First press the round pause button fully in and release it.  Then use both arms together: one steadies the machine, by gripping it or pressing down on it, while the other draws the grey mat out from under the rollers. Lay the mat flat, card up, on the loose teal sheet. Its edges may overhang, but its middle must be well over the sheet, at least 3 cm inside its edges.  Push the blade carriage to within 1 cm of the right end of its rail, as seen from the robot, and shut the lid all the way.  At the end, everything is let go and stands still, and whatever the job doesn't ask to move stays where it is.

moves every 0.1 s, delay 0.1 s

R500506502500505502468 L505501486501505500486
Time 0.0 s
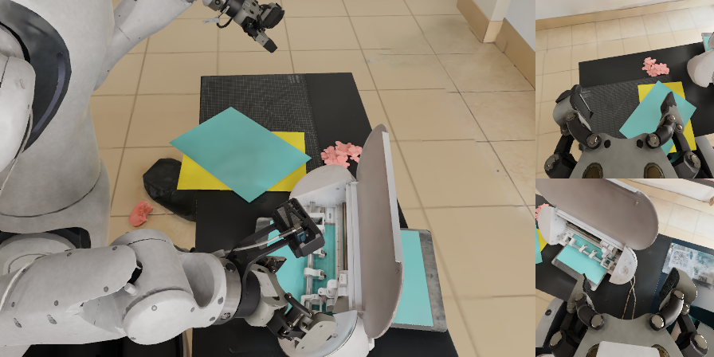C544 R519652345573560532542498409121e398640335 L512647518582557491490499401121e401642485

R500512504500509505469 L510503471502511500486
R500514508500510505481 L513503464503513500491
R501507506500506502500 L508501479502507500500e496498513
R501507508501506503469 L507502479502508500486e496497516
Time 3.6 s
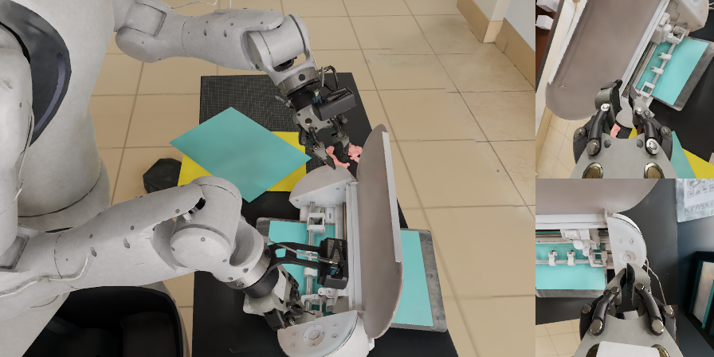C544 R517676350552586494489500401000e409646354 L535660420544566438410524463010e439629495

L502508473502505499490
L500508472501505499500
L501507478501504499500e511493494
L500505488e509493500
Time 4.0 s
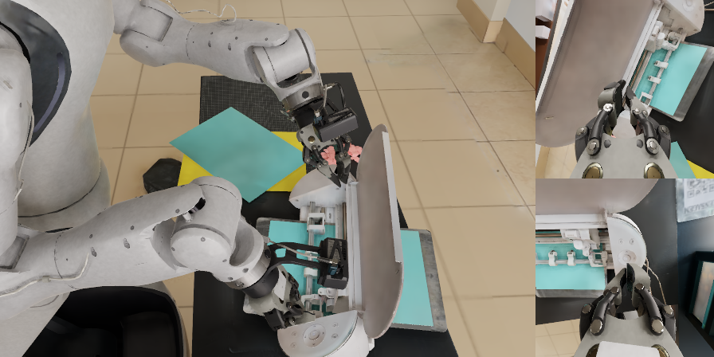C544 R517676350552586494489500401000e409646354 L535663410541566437409527469000e443628490

L501505492
L502508492
L502509492
L502506493
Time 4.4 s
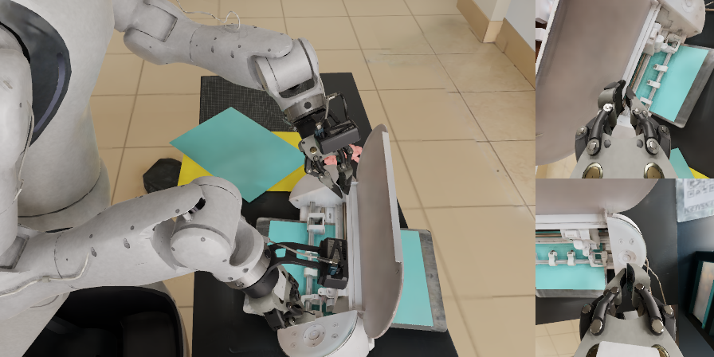C544 R517676350552586494489500401000e409646354 L536665406540566437408527470000e445626489

L501505495
L501504495
L501504495e505496500
L501504495e505495501
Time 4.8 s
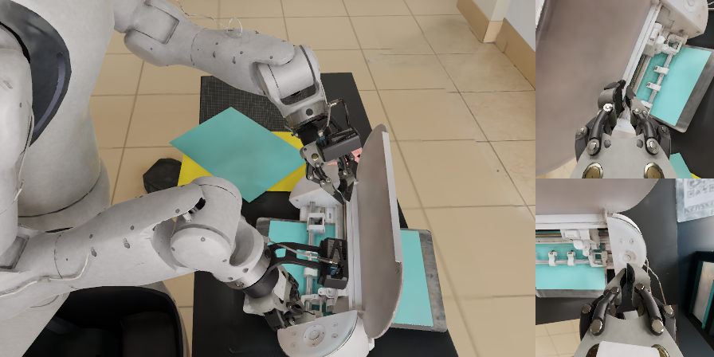C544 R517676350552586494489500401000e409646354 L537667404540566437408527470000e446626488

L501505496
L501505499
L500502499
hold
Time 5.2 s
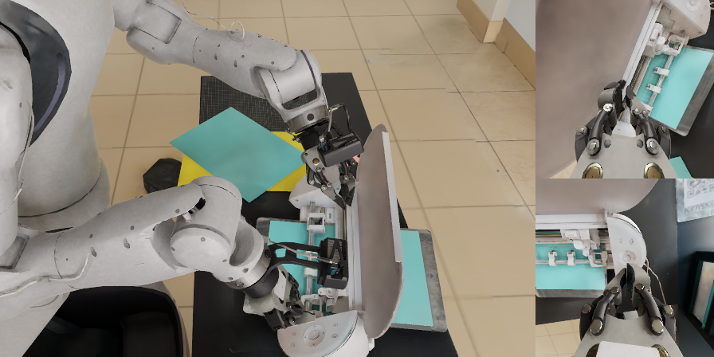C544 R517676350552586494489500401000e409646354 L537669403540567437408527470000e447625488

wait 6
R504506499 L502507496
R507512499 L504512493
R505510499 L502510495
R504508499 L502508496
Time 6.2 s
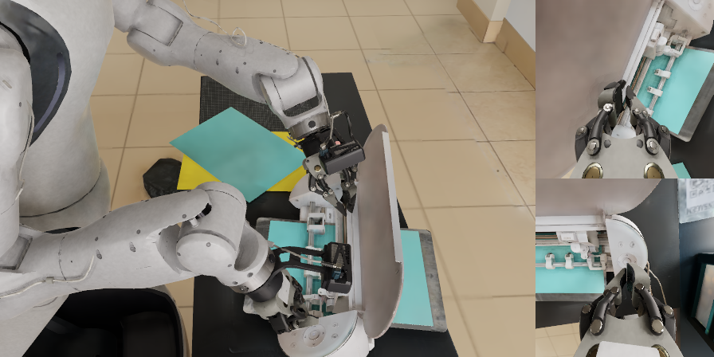C544 R518679350552585494489500401000e409646354 L538671401540566437408527470000e448625486

R504507499 L503508496
R504508498 L502508496
R504506498 L502506497
R502503499 L501504498
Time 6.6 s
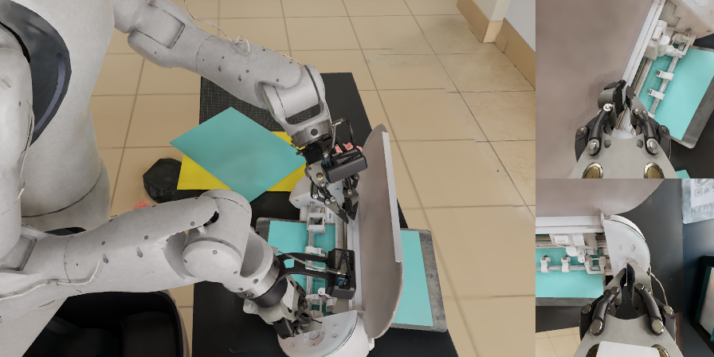C544 R520682349551586494489500401000e410646354 L539674400540566437408527470000e449625484

R502502499 L500504500
R503504499 L500505500
R502503499 L500504500
R500503499 L499504501
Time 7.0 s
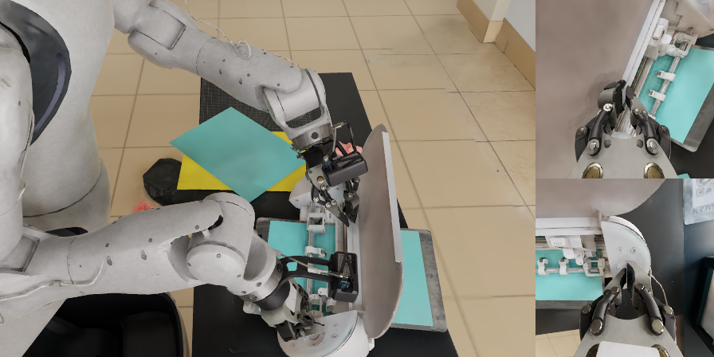C544 R521684349552586494489500401000e411646354 L539676399540566437408527470000e449625483

R499504499 L498506502
R499504499 L499506502
R499504499 L498505502
R499504499 L498505503
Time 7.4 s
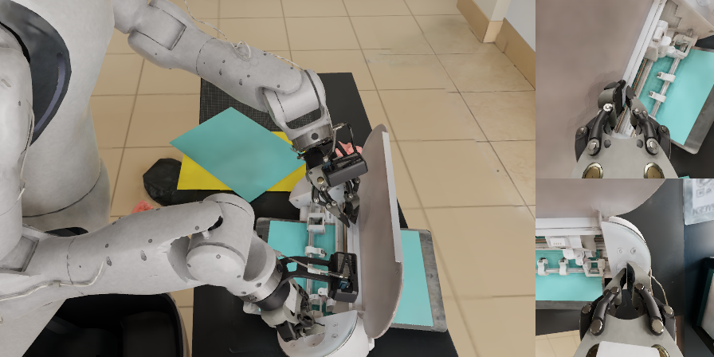C544 R521684349552585494489500401000e410646354 L539676399541565436409528470000e449625483

R500503499 L498505503
R500503499 L498505502
R499504499 L498505502
R499504499 L498505502
R499504499 L498505502
R499503499 L498505502
R499503499 L498505502
R500504499 L498505502
R500504499 L498505502
R499504499 L498505502
R499504499 L498505502
R492492501498497500500 L498504502
R484481502497495499500 L499504502
R482483505493491496514 L499504502
R483493507490487495506 L499504502
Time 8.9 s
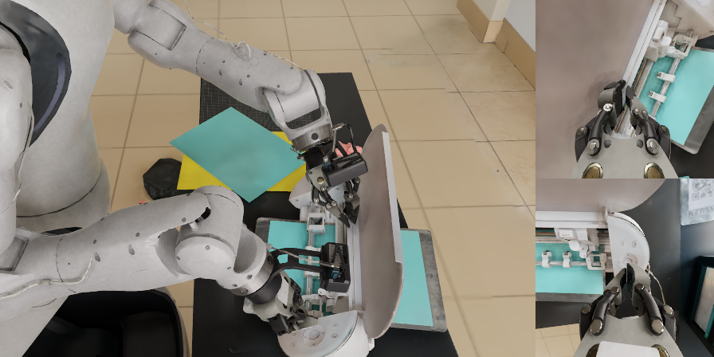C544 R518679350554584494494497400001e407645352 L539676399541565436409528470000e449625483

R482501510490485496500 L499504503
R483503509489484495500 L499505503
R483504509489484495505 L499504502
R482504509489485496505 L499504502
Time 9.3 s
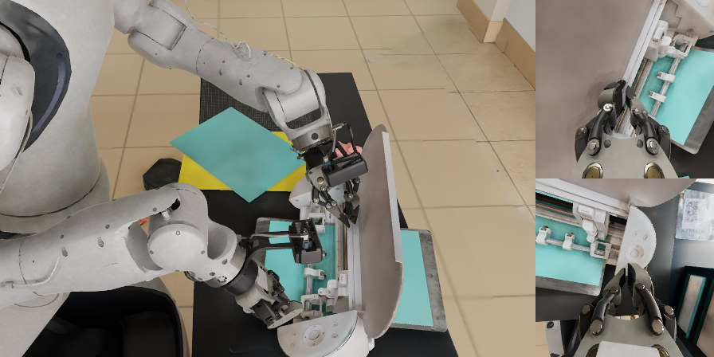C544 R512678354563578494514481403003e395641346 L539676399541565436409528470000e449625483

R483504509489485495505 L499504502
R484504510490484495500 L499504502
R483505510490484496500 L499505503
R483504509489484496500 L499505503
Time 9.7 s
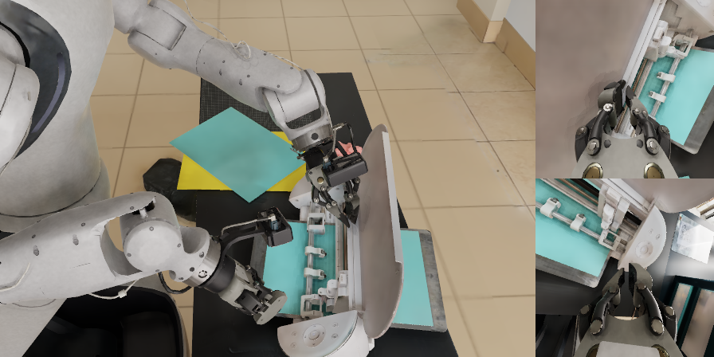C544 R507678357570571497531465412006e387634337 L539676399541565436409528470000e449625483

R483504510489484495505 L499504502
R483504510489485495505 L499504502
R483505510489485496505 L499504503
R483505510490485496500 L499505503
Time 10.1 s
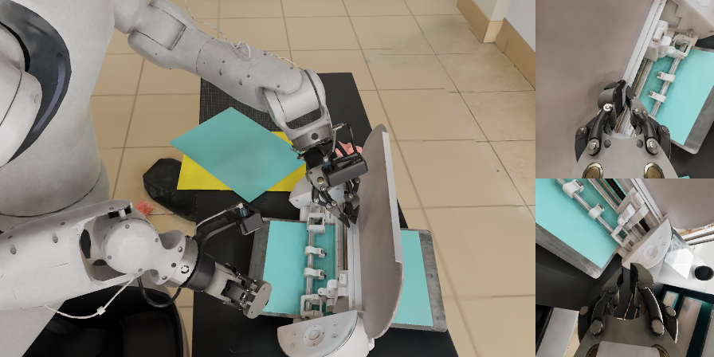C544 R502678362577564502545448427011e382627327 L539676399541565436409528470000e449625483

R484506510489485495500 L499504502
R484508510488485495500 L499504502
R484509510488486495505 L499504502
R484509510488486495505 L499504502
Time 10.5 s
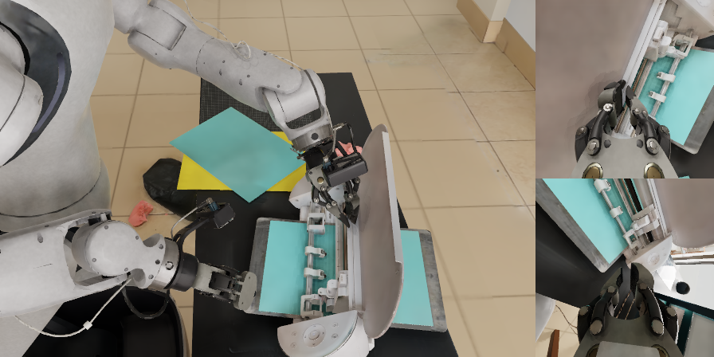C544 R497680366581558509553433448013e381621319 L539676399541565436409528470000e449625483

R484510511488487495500 L499504503
R485511510488487494500 L499505503
R485514511488488494500 L499504502
R486517510486489493500 L499504502
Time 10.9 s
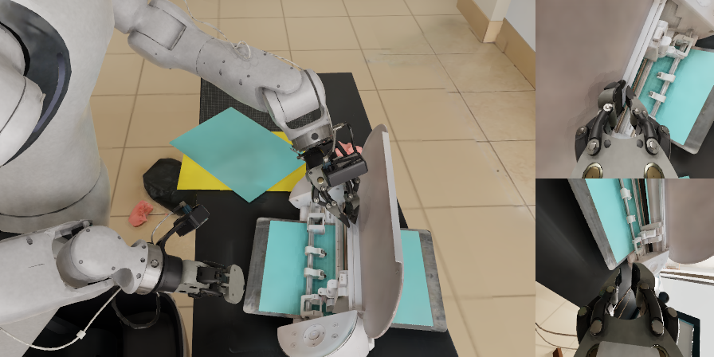C544 R492683370585551514553421471017e383618315 L539676399541565436409528470000e449625483

R488518510487492493505 L499504502
R491517508489494494505 L499504503
R493514507492496495500 L499505503
R497508503496498497500 L499504502
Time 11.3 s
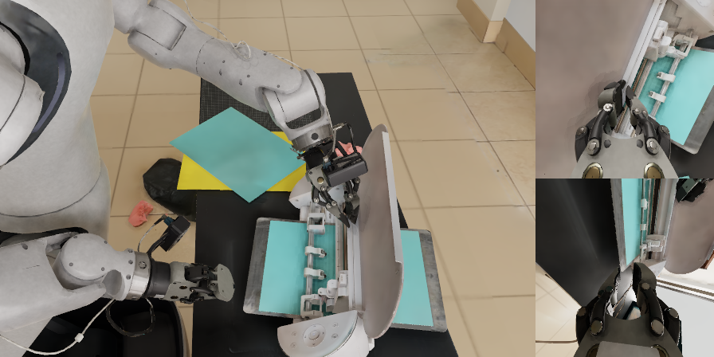C544 R488689374588545515547412492021e384620315 L539676399541565436409528470000e449625483

R497507503496498498500 L499504502
R498506503495498497500 L499504502
R497507503496498498500e512505494 L499504503
R498506502497498498500e514504491 L499505503
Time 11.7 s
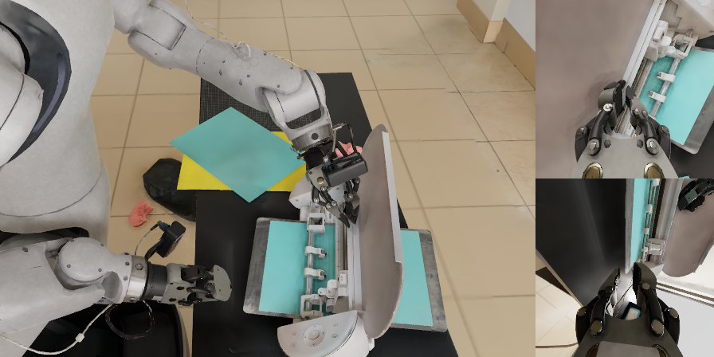C544 R487691375589542515543410499021e385621316 L539676399541565436409528470000e449625483

R498505503496497498500 L499504502
R498505502496498498500 L499504502
R498505502497499498500 L499504502
R498505501497499498500e514504493 L499504502
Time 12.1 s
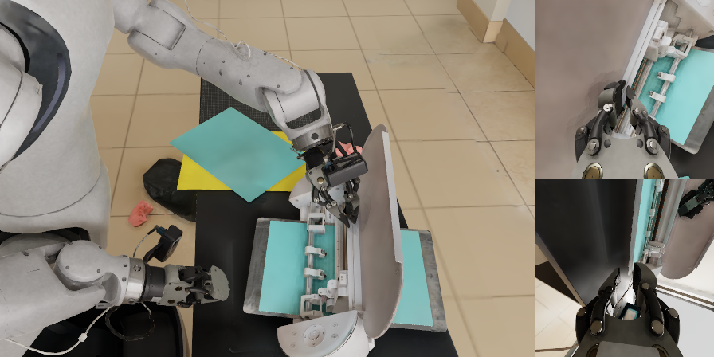C544 R486693376590540516540408505021e389623314 L539676399541565436409528470000e449625483

R499503501e514503491 L499504503
L499505503
L499504502
L499504502
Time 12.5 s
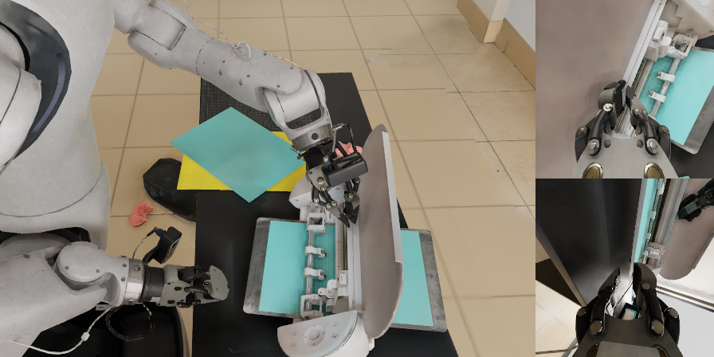C544 R486694377591539516539408507021e392624313 L539676399541565436409528470000e449625483

L499504502
L499504503
L499505503
L499504502
L499504502
L499504502
L499504502
L499504503
L499505503
R509502502 L499504502
R518505503 L499504502
R515503503 L499504502
R513501502e516507497 L499504503
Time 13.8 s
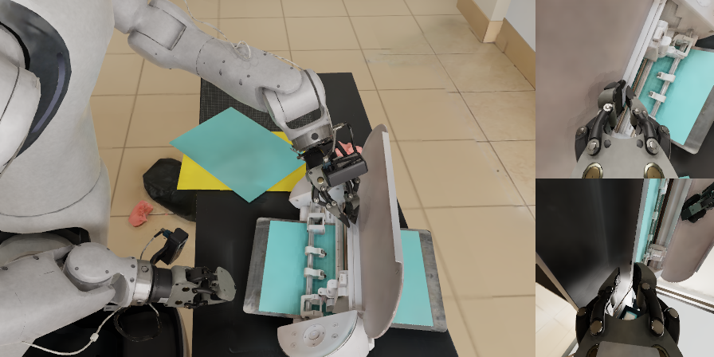C544 R490695378591539516539408507021e394626313 L539676399541565436409528470000e449625483

R513503503e519507496 L499505503
R511501503 L499504502
R509501502 L499504502
R509502502 L499504502
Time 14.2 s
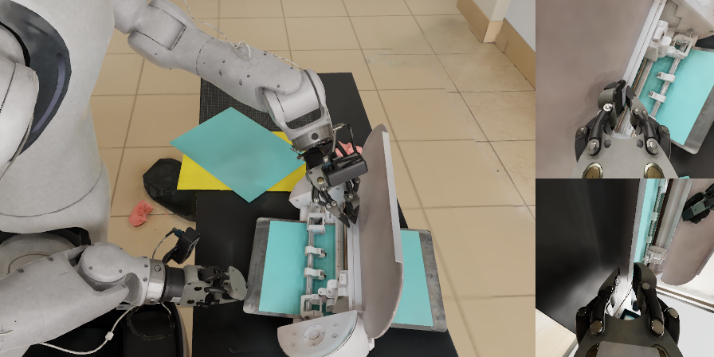C544 R494696378591539516539408507021e399628313 L539676399541565436409528470000e449625483

R509501502 L499504502
R505500501e511502496 L499504503
R504500501e512501495 L499505503
R505500502 L499504502
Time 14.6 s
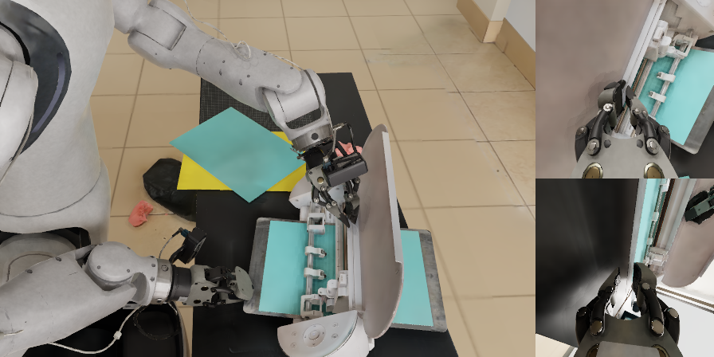C544 R497696379591540515539408506021e401629313 L539676399541565436409528470000e449625483

R506500501 L499504502
R506501501 L499504502
R506501502 L499504503
R503501501 L499505503
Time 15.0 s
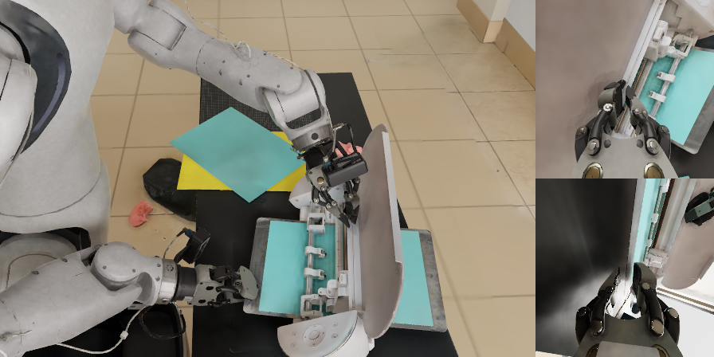C544 R499697379591539516539408507021e404630312 L539676399541565436409528470000e449625483

R501500501501500500478e507500497 L499504502
R500500501501500500478e506500497 L499504502
R500501500500500500490 L499504502
R499502500499500501491 L499504502
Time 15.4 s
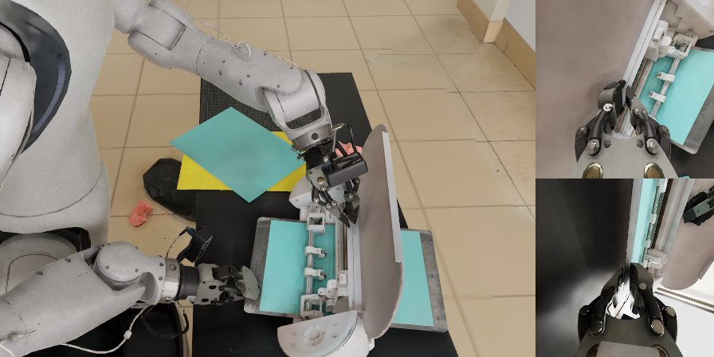C544 R500696379591539516538408506010e405630312 L539676399541565436409528470000e449625483

R499502500499500501491 L499504503
L499505503
R499502500 L499504502
L499504502
L499504502
L499504502
L499504502
L499504502
L499504503
L499504503
L499504502
L499504502
L499504502
L499504502
R492501498500499500491 L499504502
R485501497500498500491 L499504502
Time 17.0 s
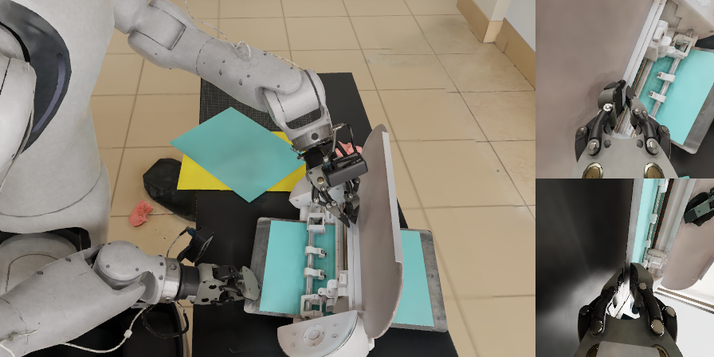C544 R500696379591539516538408506010e405630312 L539676399541565436409528470000e449625483

R478501495500497501491 L499504502
R474501495500496501491 L499504502
R469501494500496501491 L499504502
R466501494500495501490 L498504502
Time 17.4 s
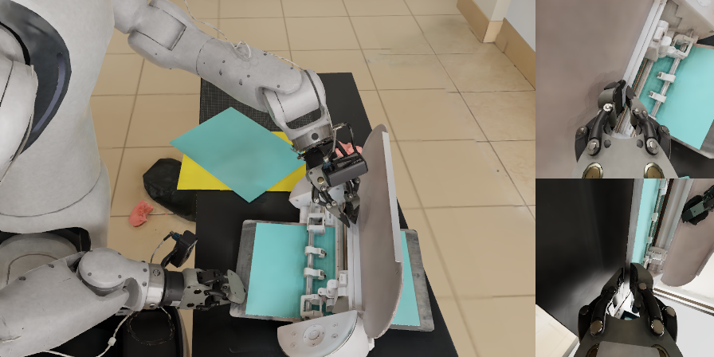C544 R492696377590539519538408508010e404626308 L539676399541565436409528470000e449625483

R464502493500494501491e502482482 L498504502
R463502492500494501490e504482482 L498504502
R463501491500494500491 L498504502
R462502490500494501491 L498504502
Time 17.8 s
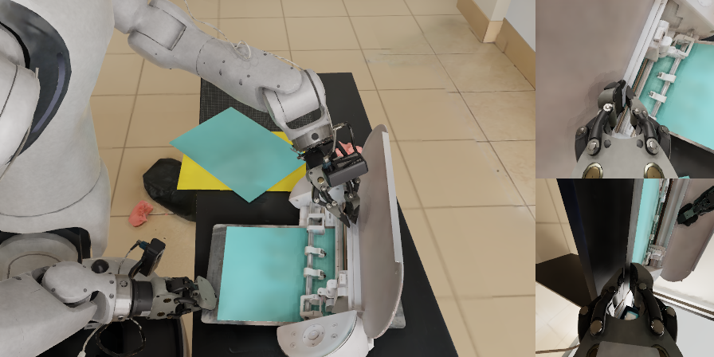C544 R479696375589538525537408510010e403619302 L540676399541565436409528470000e449625483

R462502488500493501491 L498504502
R463501487499492501491 L499504502
R464502486499492501491 L499504502
R464502485500492501491 L499504502
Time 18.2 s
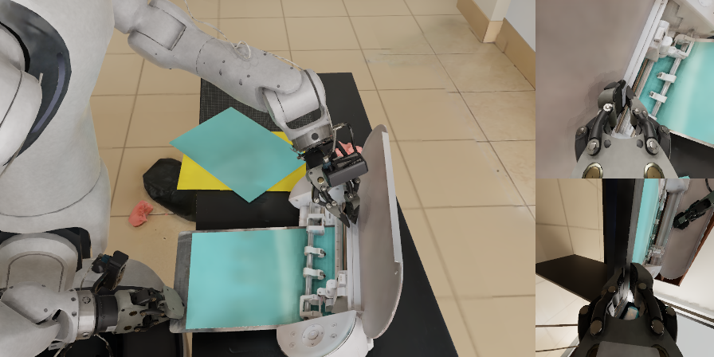C544 R465696370586538533536408514010e403612297 L539676399541565436409528470000e449625483

R464502483500491501491e509483488 L499504502
R465501483499491501491e509484489 L499504502
R466501483499491501491 L499504502
R466501483500491501491 L499504502
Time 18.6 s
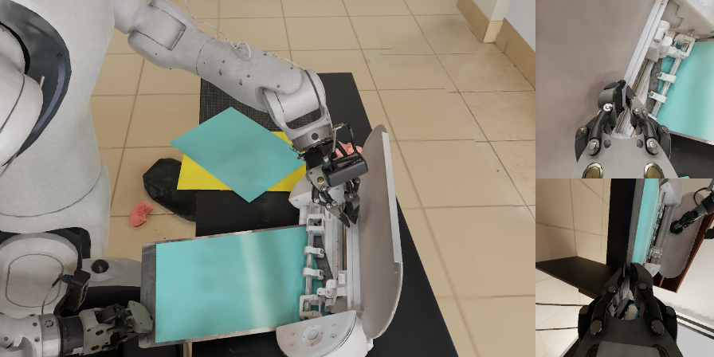C544 R452696364582538543534408518010e405606293 L539676399541565436409528470000e449625483

R469497481500491501491 L499504502
R472492481499492501491 L499504502
R481483481500493500491 L499504502
R487475477500497499491 L499504502
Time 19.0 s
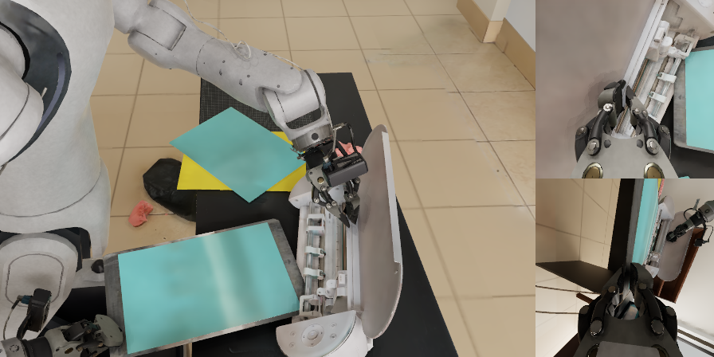C544 R441695358574539554532408522009e401598291 L539676399541565436409528470000e449625483

R494471477501498497491 L499504502
R497469483503496496492 L499504502
R500469484503496496493 L499504502
R501468487504495496494 L499504502
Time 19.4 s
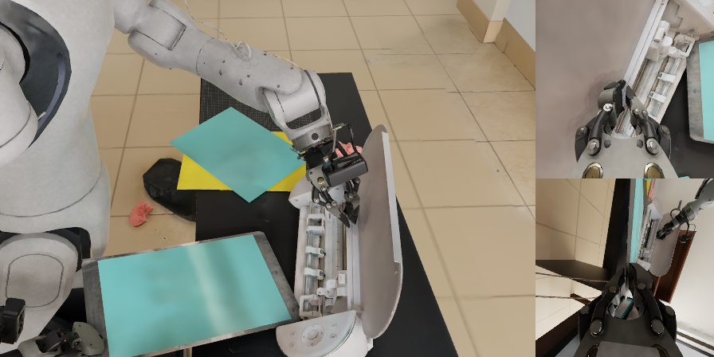C544 R439684349573535558528406522006e390585293 L539676399541565436409528470000e449625483

R504468492505491495495 L495488509
R508466489504490494500e441488543 L491473516
R515467496504487493497e471494522 L496462519
R519471503503484494498e497496502 L498461519498498498500
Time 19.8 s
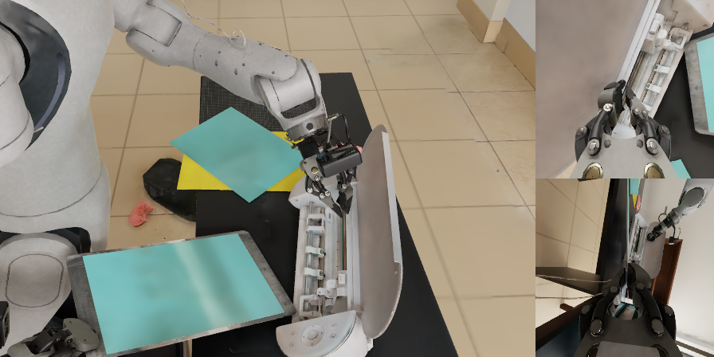C544 R440673347566529570522404519002e380578299 L536671403539568438408526471000e447625487

R517481506502488495498 L499472516498498499500
R516486512502489496498 L501478519497497500500
R519486517503489497498e507509495 L502479527497495500500
R523484520504488496498e505513497 L503478533497494500500
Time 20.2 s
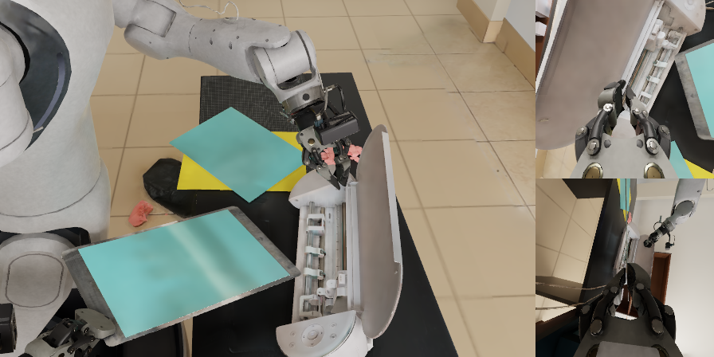C544 R446667350554524581515403519002e381578298 L535662412541567438409525467000e444626494

R518487512503494495498 L503484520497497500500
R509493505501497497498 L503485520497496499500
R502496503e487508511 L502483527497495500500
R501496503e482511516 L504481535497493501500
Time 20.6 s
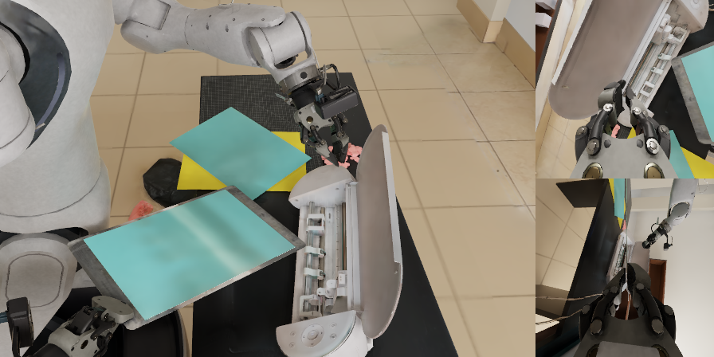C544 R450664354547521585512402518002e382581297 L535658422544566439411522461000e441626500

R505495501501501497498 L504485521498496500500
R504496501 L502486520497496499500
R500498501e485511516 L501484527496494500500
Re480514522 L503482536497492500500
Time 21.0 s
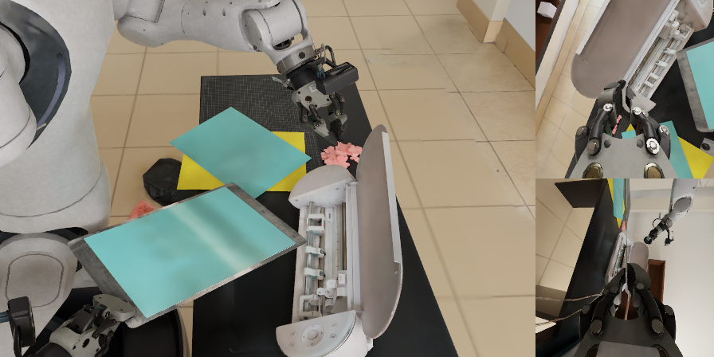C544 R451664354547520586511402517002e378584301 L535654433547566441414519453000e437625506

R504498499 L502486521498496499500
L500487521498495499500
Re485514520 L497486527497492500500
Re481517525 L498484535497491500500
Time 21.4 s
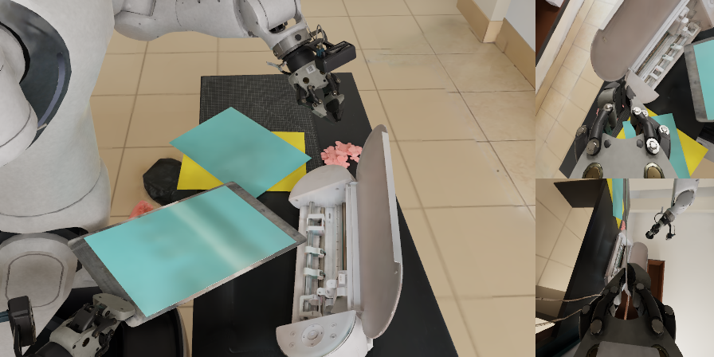C544 R451663354547520586511402517002e374586305 L535651444551565444418517445000e433624511

R503499499 L499488521497495499500
L498489522497493498500
Re488513520 L494488528496490499500
Re486516524 L492487535497489499500
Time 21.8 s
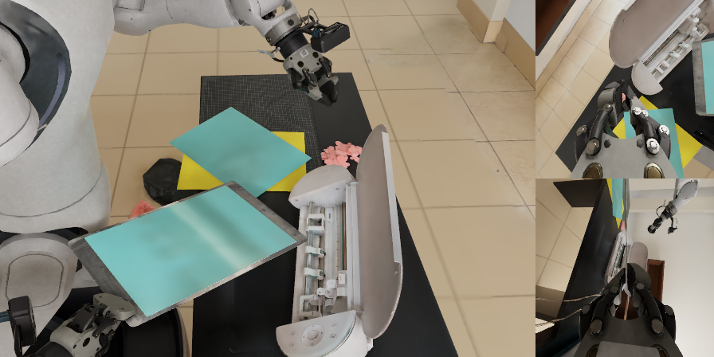C544 R451663354547520586510402517002e371590309 L533648455557563447425514436000e426624516

L495490520498493499500
L494491520498493499500
R498501501 L491490527497489499500
Re492510516 L490490532497488498500e473502505
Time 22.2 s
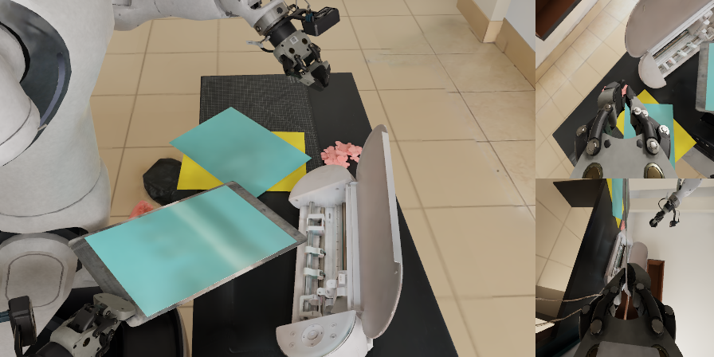C544 R451663354548520585510402517002e368593314 L530646466563562454434512426000e418624520

Re493510515 L488491529496489498500e473503503
R502499499 L488492532496487499500
L489491530497488499500
L489491529497488498500
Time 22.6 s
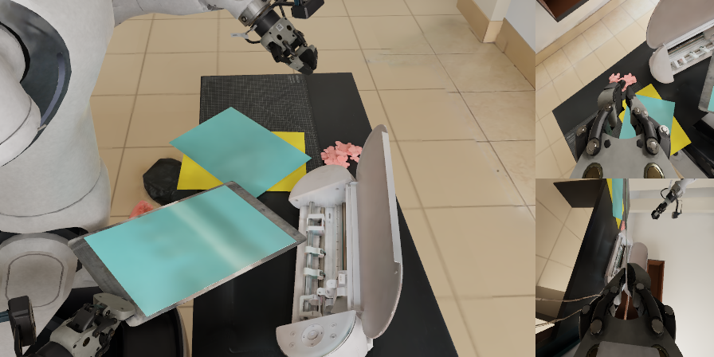C544 R451663354548520585510402517002e367595317 L525645480570561463449508414000e407624522

L489491531497488498500
L489492529497489499500
L489490530497488498500
L489490530497488498500
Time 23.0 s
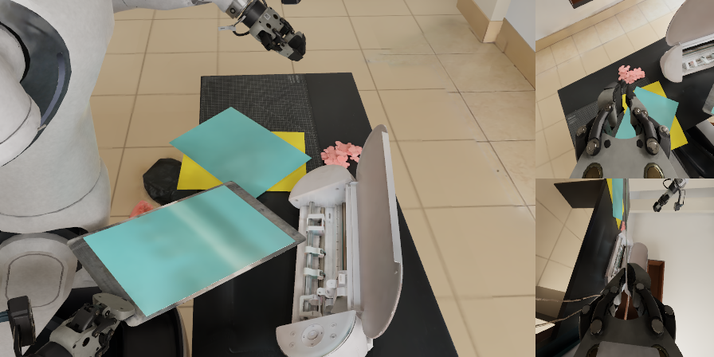C544 R451663354548520586510402517002e367595317 L521643492576559474465504407000e397622524

Re498503505 L490492527498489499500
Re498503505 L495492516499494499500e490503495
L496492512499495498500e492504495
L496492514498494498500
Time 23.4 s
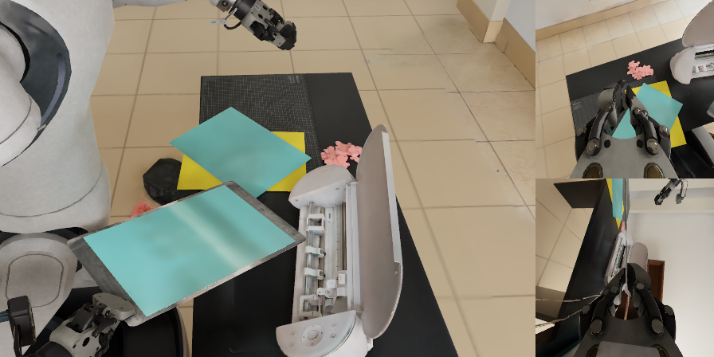C544 R451663354548520586510402517002e366596318 L517642502579559483477502403000e391622523

L496493513498494498500
L497492511499495498500
L498493508499497498500
L499493507499497498500
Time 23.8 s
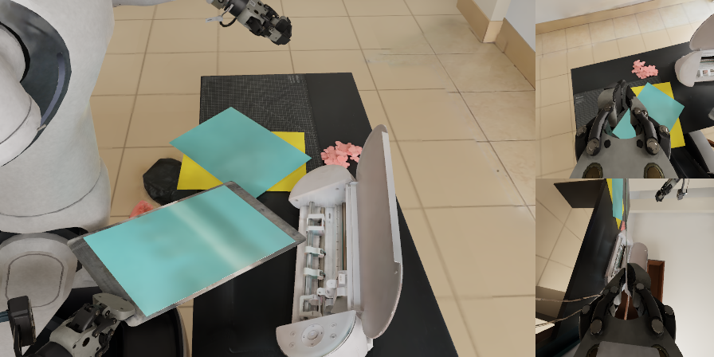C544 R451663354548520586510402517002e366596318 L514642507580559488484501401000e387622522

L500493505499497498500
L500492504
L500493504499498498500
L500493505
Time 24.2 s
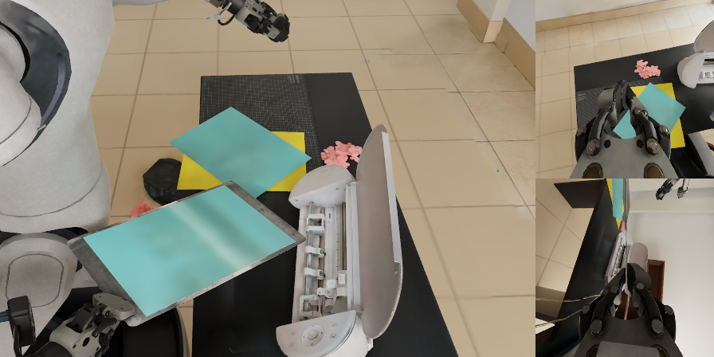C544 R451663354548520586510402517002e366596318 L514642510580559490488500401000e386622522

L500493504499498498500
L501493502
L502494499
L502494499
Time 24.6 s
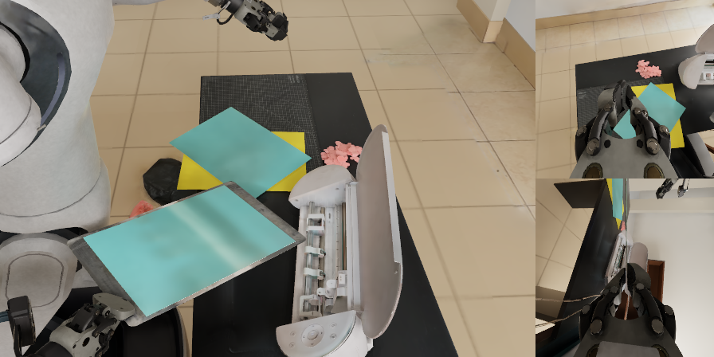C544 R451663354548520586510402517002e366596318 L513642511581558491490499401000e385622521

L502494500
L502493499
L502495500
L501497500
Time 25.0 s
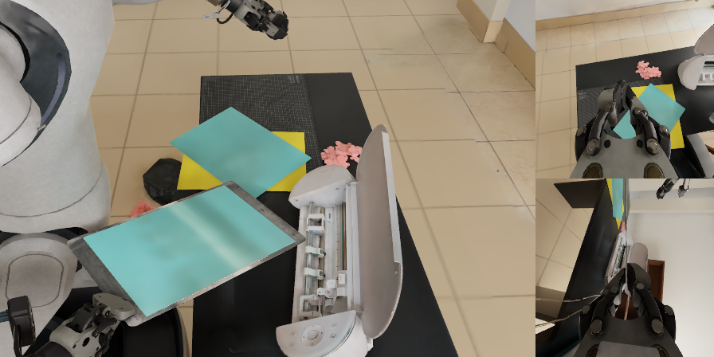C544 R451663354548520586510402517002e366596318 L513641511581558491490499401000e385622521

L501498500
hold
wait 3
R511488513499493500498
R521475527498485501498
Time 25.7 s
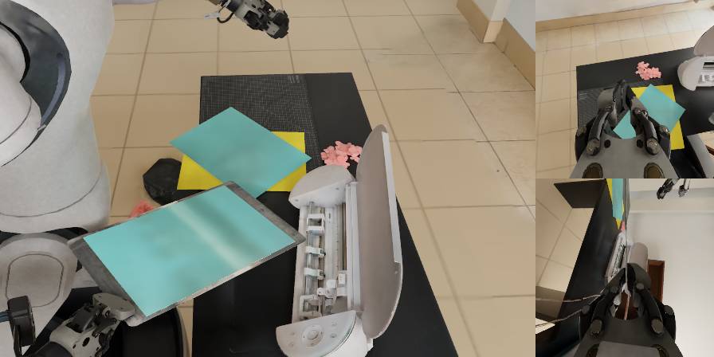C544 R452663355546520586511402517002e367597317 L513640511582557491490499400000e385623521

R525473531499485499498
R522480529499488498498
R520484528500490499498
R512489518500493499498
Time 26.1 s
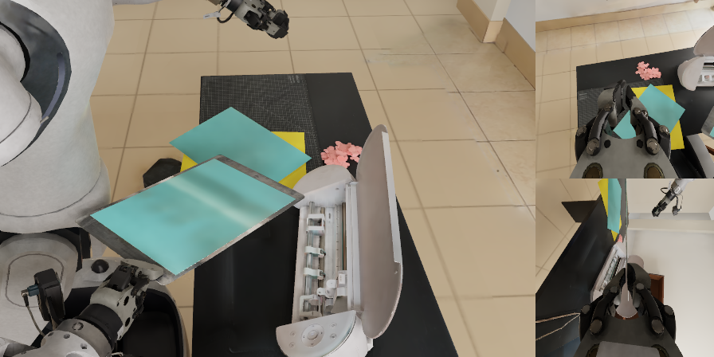C544 R461654366530523593509403521002e373599310 L513640511582557491490499400000e385623521

R512495519501495499498
R516498526501497499498
R519496533502496498498
R511496521502497499498e517510491
